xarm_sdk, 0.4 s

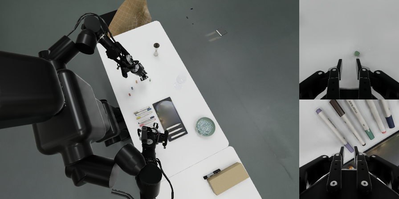R 319 -231 54, 22 1 -98, 58 81 14, 24. L 426 179 74, 43 -8 -90, -19 -98 0, 30. Camera 266 -243 1012, 11 25 -96, 91 -41 0
right.set_servo_cartesian([318.8, -230.7, 53.9, 172.1, 9.7, 143.2])
right.set_gripper_position(230)
left.set_servo_cartesian([426.2, 179.3, 74.2, -179.8, -26.2, -11.0])
left.set_gripper_position(293)

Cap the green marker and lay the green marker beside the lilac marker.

right.set_servo_cartesian([340.7, -233.9, 57.1, 165.1, 2.8, 104.6])
right.set_gripper_position(236)
left.set_servo_cartesian([426.2, 179.4, 74.1, -179.9, -26.3, -10.9])
left.set_gripper_position(295)
